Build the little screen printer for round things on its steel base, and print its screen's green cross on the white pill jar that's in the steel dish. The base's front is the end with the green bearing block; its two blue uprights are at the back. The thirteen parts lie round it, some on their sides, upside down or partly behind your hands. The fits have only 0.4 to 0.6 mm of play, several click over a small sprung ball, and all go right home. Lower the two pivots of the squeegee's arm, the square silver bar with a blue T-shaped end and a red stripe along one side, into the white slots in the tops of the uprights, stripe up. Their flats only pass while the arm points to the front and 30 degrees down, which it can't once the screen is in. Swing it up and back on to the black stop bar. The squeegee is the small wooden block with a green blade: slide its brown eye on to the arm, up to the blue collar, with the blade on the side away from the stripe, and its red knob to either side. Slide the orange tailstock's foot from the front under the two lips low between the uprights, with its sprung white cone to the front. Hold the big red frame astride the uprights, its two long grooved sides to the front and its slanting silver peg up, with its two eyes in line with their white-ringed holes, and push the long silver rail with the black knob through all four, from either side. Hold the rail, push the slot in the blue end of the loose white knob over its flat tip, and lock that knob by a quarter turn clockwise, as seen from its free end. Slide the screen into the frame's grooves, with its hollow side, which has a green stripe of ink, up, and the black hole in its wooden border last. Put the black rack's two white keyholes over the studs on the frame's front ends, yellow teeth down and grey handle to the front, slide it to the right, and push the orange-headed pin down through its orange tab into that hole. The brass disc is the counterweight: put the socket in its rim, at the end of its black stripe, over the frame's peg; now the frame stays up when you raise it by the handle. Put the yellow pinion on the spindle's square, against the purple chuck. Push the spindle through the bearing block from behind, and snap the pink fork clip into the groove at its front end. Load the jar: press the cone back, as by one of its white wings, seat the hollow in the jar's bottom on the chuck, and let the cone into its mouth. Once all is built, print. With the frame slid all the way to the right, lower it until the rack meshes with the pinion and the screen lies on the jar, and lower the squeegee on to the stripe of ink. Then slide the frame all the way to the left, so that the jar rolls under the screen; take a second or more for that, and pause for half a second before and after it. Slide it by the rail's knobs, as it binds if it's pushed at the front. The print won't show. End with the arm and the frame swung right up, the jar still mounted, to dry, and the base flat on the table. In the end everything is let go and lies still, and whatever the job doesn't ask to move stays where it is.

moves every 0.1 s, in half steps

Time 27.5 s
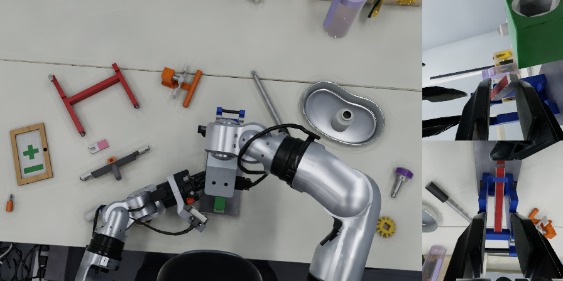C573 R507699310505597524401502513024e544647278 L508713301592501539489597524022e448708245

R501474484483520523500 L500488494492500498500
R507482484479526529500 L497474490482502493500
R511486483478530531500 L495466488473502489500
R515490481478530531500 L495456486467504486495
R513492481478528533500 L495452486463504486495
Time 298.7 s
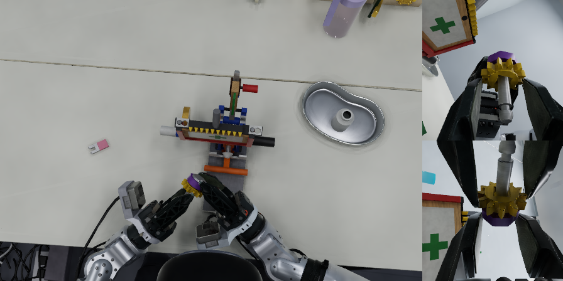C573 R494686292432453556506420440031e562701244 L493689287574459553486413452039e441704223

R492504490 L502490504
R494502492 L500492502e512508499
R494502492 L500492502e512508499
R496500496 L498498498
R500498500500500500490 L496504494
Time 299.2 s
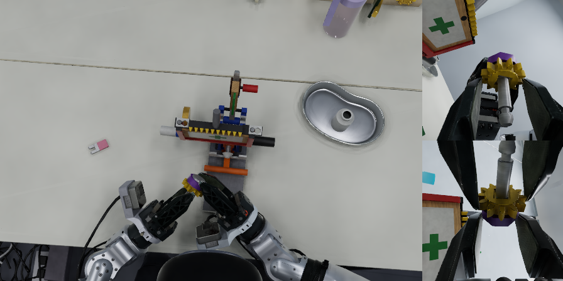C573 R494686291432452556506420440031e562701244 L493689287574458553485413452039e442704222

R502496502 L494506494500500500490
R502496502 L496504498
R502496504
R502496502
R502496502
R502496500
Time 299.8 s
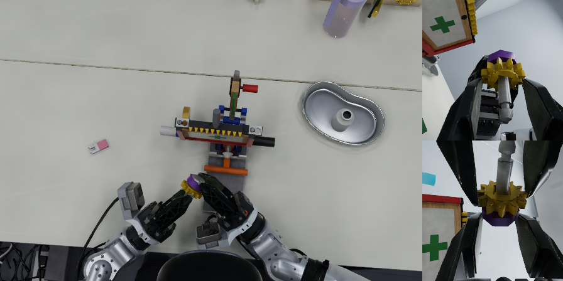C573 R494686291432453556506420440031e562701244 L493689286574458553486414452039e442704222

hold
R498500498 L502496502498500494490
R496502494500498500490 L504492504497500490490
R492504492500496500490 L504490506498500492490
R489508489500494498490 L506490506
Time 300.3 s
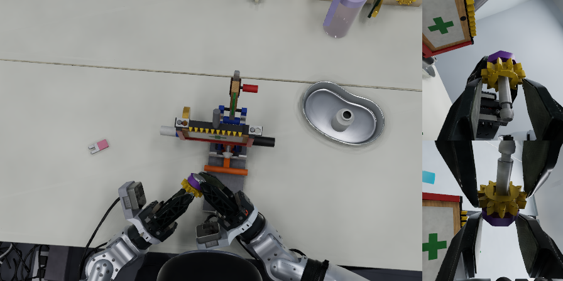C573 R495686292433452557506420440031e562701244 L493689287573457553483413453039e443704222

R490508491498494498490 L504490504
R492506490 L502492502
R492506490500494498490 L502492502
R492506490500494498490 L502492500
R496502494500496498490 L502496500
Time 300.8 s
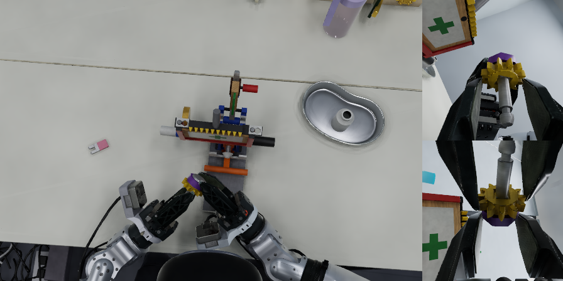C573 R495686292433452557506420440031e562701244 L494689287573457554483413454039e443705222

R498500498502498500490 L502500500
R500498502502500500490 L502502500500500498490
hold
hold
hold
hold
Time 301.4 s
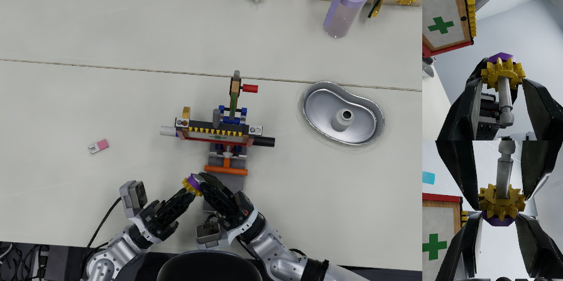C573 R495686292433452556506420440031e562701244 L494689287572456554482413454039e443705222

L502500500500500502514
L502500500500500502510
L502500500500500500507
hold
hold
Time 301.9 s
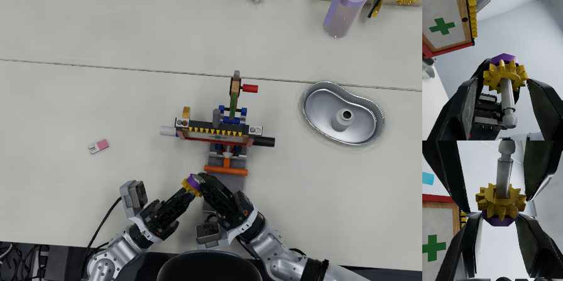C573 R494686291432452556507421439031e562701244 L494689288572457554482413454049e443705222

hold
L496502496
L494502494
L492506492
L490508493
L473516485
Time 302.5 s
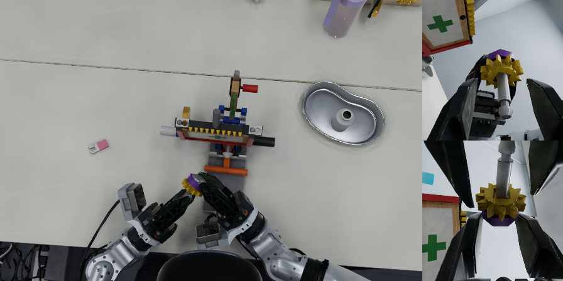C573 R494686291432452556507421439031e562701244 L492689286572456553481413454049e442704221

L459524476
R502496500494500494490 L450530470
R502490500489498489490 L448530469
R504490504481494481490 L445526483509500514500
R504498508475492475490 L444520495515500527500
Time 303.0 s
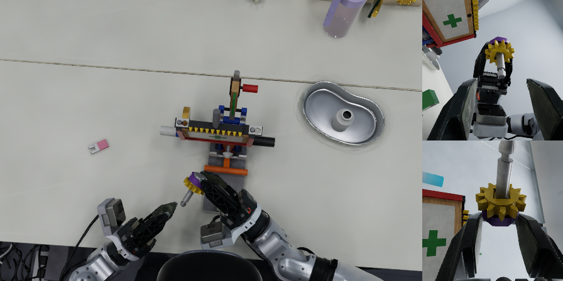C573 R495685293428463558499416446031e566697245 L482695280574457552484414452049e437699217

R509512514471492471490 L445512513520500535500
R511520515471492471490 L443506523520498537500
R513530519469494472490 L444502533520498537500
R513534519469494472490 L442500535520496537500
R515538519468494470490 L442498539520496537500
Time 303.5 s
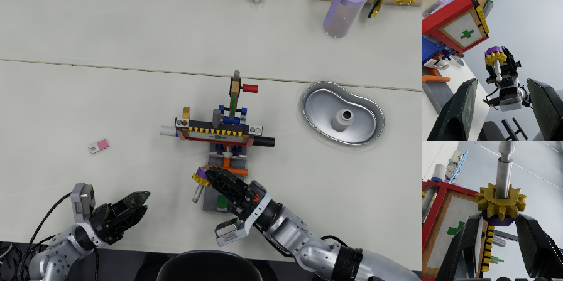C573 R498691297420494559480409464031e573686248 L472696285585472545506421439049e429693223

R517540519468494470490 L440498541520496537500
R517542521468494470490 L440496541520496537500
R519546523468494470490 L440496541520496537500
R521548525468494470490 L442494541522496537500
R523550523468496468490 L442494543524494537500
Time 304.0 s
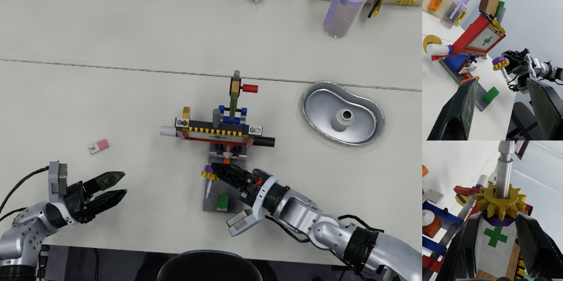C573 R501700301419527552459410482031e575678253 L462695293591489541524435428049e424688231

R523550523468496468490 L448494537522494537500
R525550521466496468490 L453494530522494537500
R519536515477498479490 L467492522515496525500
R517530511479500483490 L479490515511496513500
R515528513481500483490 L485490511506496506500
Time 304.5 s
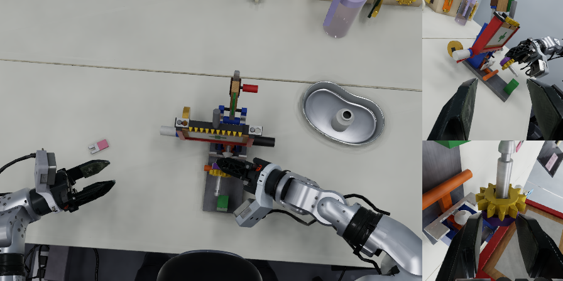C573 R504709304425551542443418496031e573675257 L456696296592501540535447422049e422685235

R515526515481500481490 L488490509506496504500
R513518511487500487490 L488490509504494504500
R512516509489500489490 L488490509504494504500
R510512509490500491490 L490492506
R508512510488502491490 L494494502
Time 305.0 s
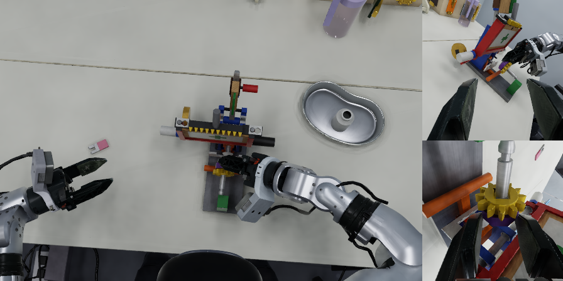C573 R506713305430563535434425502031e571674261 L455695297591502542537450422049e422684235

R510514509488502491490 L496496502
R509514512489502489490
R509508512492502490490
R508502508496502496490
R506496508
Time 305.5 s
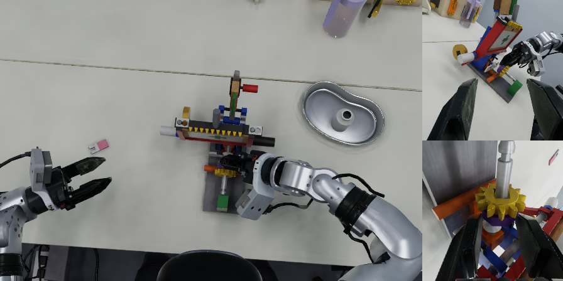C573 R506717305435569530429430506031e569674263 L455694297591502542538450422049e422684235

R504494508
R504494510
R504494508
R502494506
R500494506
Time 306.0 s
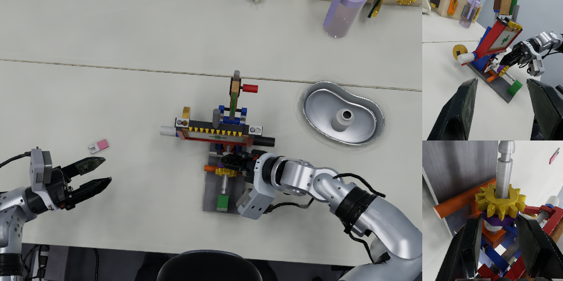C573 R507717306435569531429430507031e569674263 L455694297591502542538450422049e422684235

R500494506
R500494504
hold
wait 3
R500506500
R500512502
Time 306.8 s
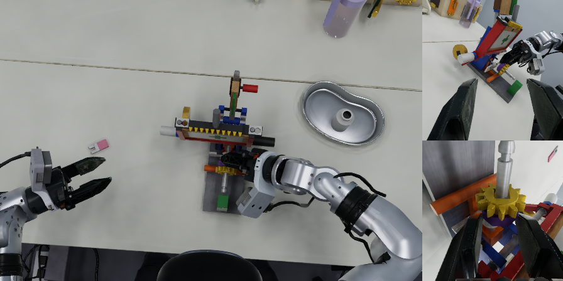C573 R507716307434568531430429507031e569674263 L455694297591502542538450422049e422684235

R500516502
R502518500
R504518498
R504512498
R502510496
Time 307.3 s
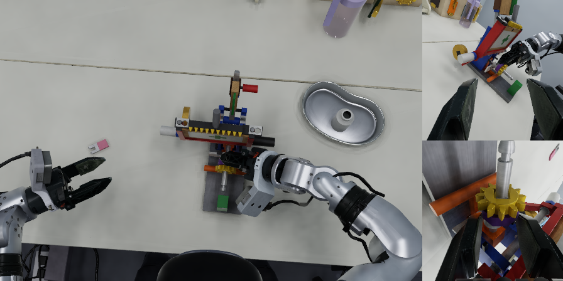C573 R507717307434568532430429507032e569675264 L455694297591502542538450422049e422684235

R502510494
R502510494
R500508494
R500504496
hold
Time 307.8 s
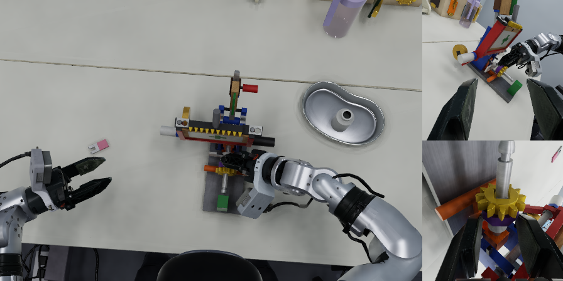C573 R507718307434569531430429507032e569675263 L455694297591502542538450422049e422684235

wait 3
R500500502
R500500504498498500490
hold
hold
R498496498
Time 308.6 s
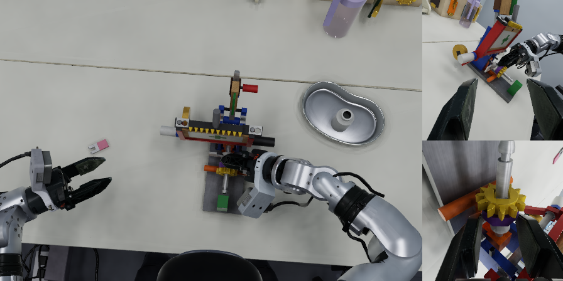C573 R507719307434569530429430507032e569675264 L455694297591502542538450422049e422684235

R498496496
R498496492
R500498494
R500500492
R502500492
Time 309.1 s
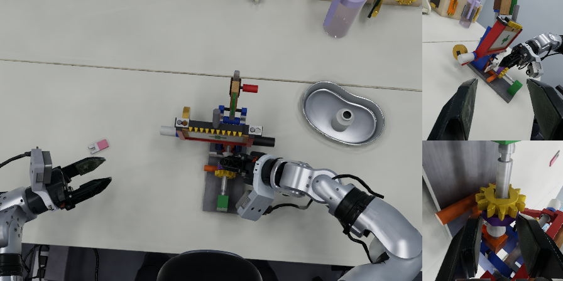C573 R506718305434569530430429506032e569675263 L455694297591502542538450422049e422684235

R501502490
R499502488
R497500484
R497500480500498500490
R497500476
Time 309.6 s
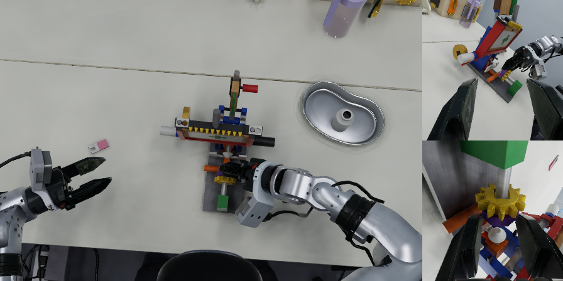C573 R506718302434569530430429507032e571675261 L455694297591502542538450422049e422684235

R497500476
R497500476
R497500476
R497500484
R497500486
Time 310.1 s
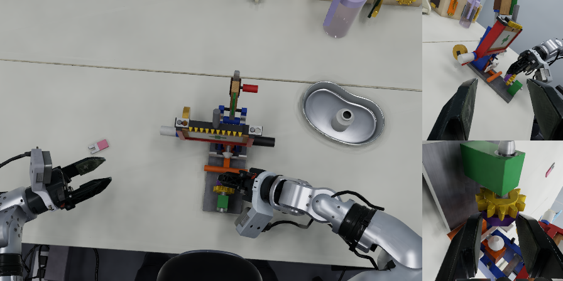C573 R506718298434569530430429507032e572675259 L455694297591502542538450422049e422684235

R499500488
R497500484498498500490
R495502484
R497502488
R497502490
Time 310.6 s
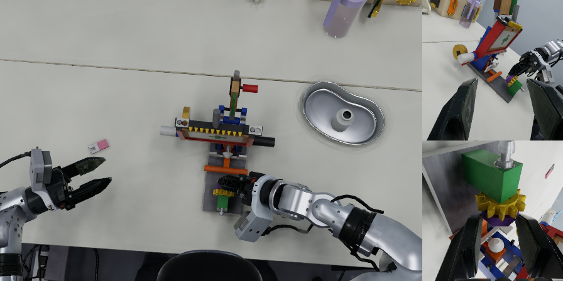C573 R506718296434569530430429508032e573675258 L455694297591502542538450422049e422684235

R496502490
R496502490
R497502490
R498502492
R500500496
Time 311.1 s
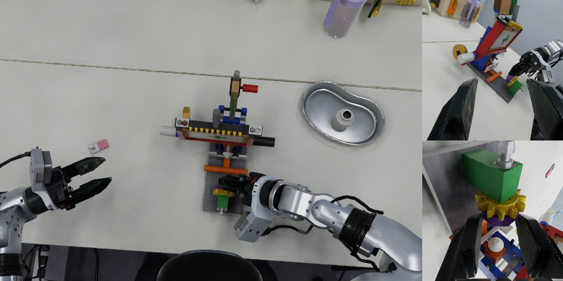C573 R506718296434569531430429507032e573675258 L455694297591502542538450422049e422684235

R502498502500500500490
hold
hold
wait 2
R500498502500500500514 L498496500500502508500
R500498502500500500512 L496492502501504514500
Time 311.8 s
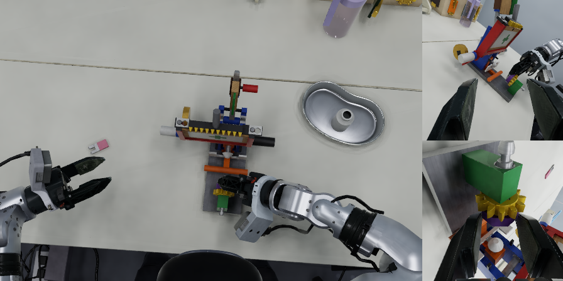C573 R506718295434569529430429507037e573675258 L455694297591504542538451422049e421683236

R504496500500500500509 L488500509501506528500
R510494507 L483510513500508536500
R510490505 L475524519500508542500
R506490504 L469536520498508542500
R514482499 L465544520498508542495
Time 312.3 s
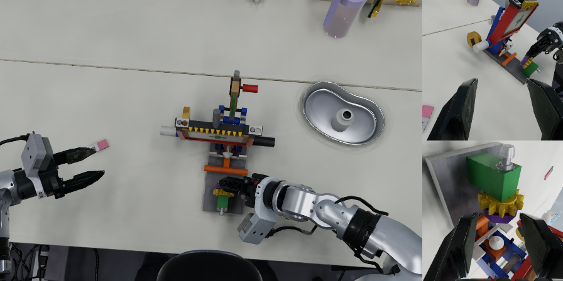C573 R507717295434569529429430507042e574673257 L450696301589527537545463419048e420677241

R524474495 L463550520498508542495
R528468491 L463554520498508544495
R525466489 L461556520496508546500
R521470489489506513500 L459556520496508546500
R522476493477514521500 L459558520496508546500
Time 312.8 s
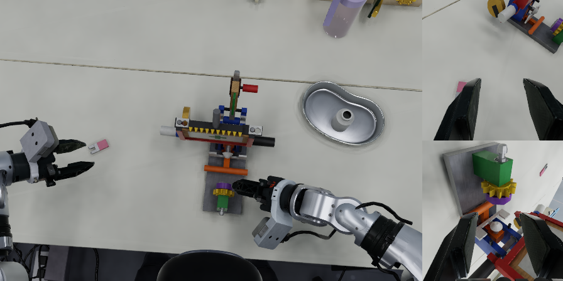C573 R513711292433568528431428510042e577667252 L443705307578553532549479415042e421676250

R522482495469520528500 L459558520496510544500
R528484499467522528500 L463560518496510544500
R530484500467522530500 L465560518496510546500
R530484502467522530500 L467558516496510546500
R532486502465522528500 L475554517498510546500
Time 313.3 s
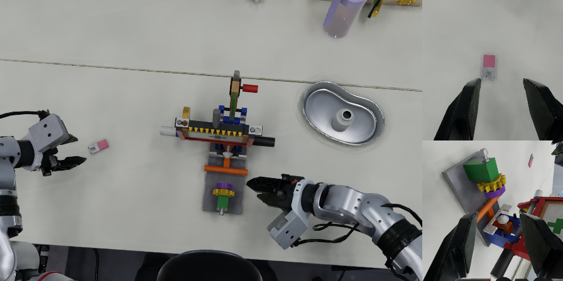C573 R519707291423559523451422537042e579664248 L436715312560576527547494412042e424676257

R534488500465522528500 L481554517498510546500
R536490500463522528500 L491536510498508530500
R536490500465522528500 L496518504499504516500e502490508
R536490502465522528500 L496506500498502506500e498488502
R538492502465522526500
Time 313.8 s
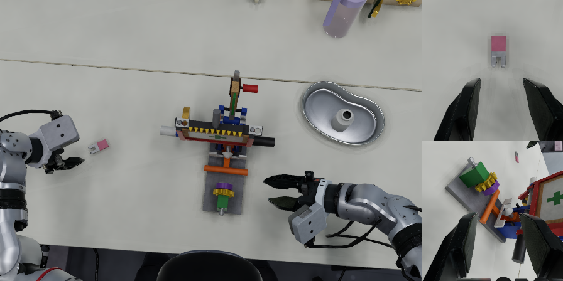C573 R525704290414548520473427563042e579663246 L434721313547585523545500410042e425676259

R538492502465522526500 L504500504
R540490502463524526500 L504500502
R540490502463524526500 L502498502
R540490502465524528500
R540492502465524526500
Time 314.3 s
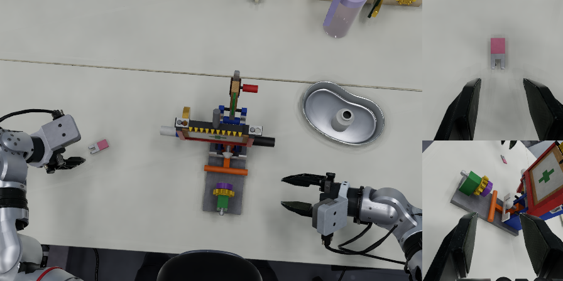C573 R532701289409535521497443582042e579664244 L434721313547585523544500410042e425675259

R542492504465524526500
R542492504465524526500
R542494504465524526500
R542494502463524526500
R542494502463524524500
